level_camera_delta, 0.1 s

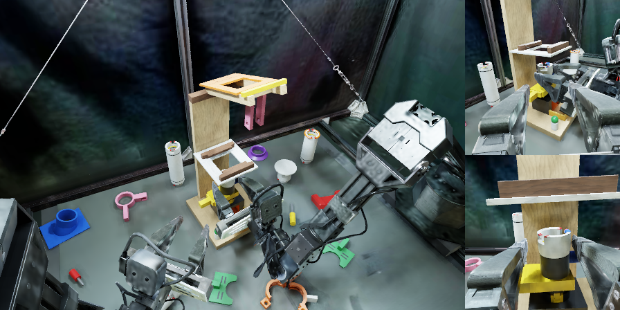R -10 517 482, -53 -27 80, 83 1 55, 49. L -67 483 339, 37 -17 91, 92 0 -38, 45. Camera 633, 1 67 74, 100 -1 0

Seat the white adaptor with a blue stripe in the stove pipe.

R509503493500500500501 L500500500500500500499
